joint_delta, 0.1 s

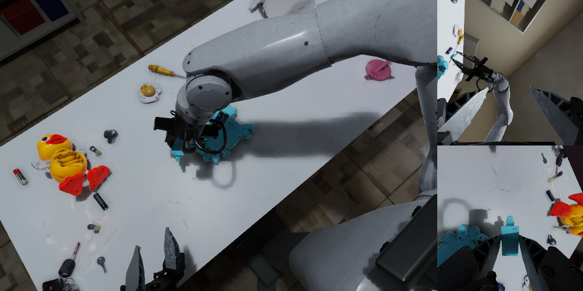R joints 37 -86 -49 -86 59 -7 39, 431 93 92, 7 39 -92, 65 68 34, 28. L joints -10 46 45 -132 -158 47 -32, 272 243 240, 72 -59 37, 0 53 85, 81. Camera 211 157 747, 23 -20 -95, -66 -75 0

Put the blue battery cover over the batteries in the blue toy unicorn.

R518479428506579611567490 L500500500500500500500501
